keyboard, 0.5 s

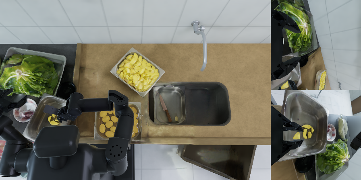R -529 1252 168, -54 83 12, 25 2 97, 37. L -742 1129 297, 32 57 76, 91 4 -41, 103. Camera 1548, 0 96 26, 100 0 0

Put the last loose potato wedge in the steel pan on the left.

R> a22 f50 w5 z13
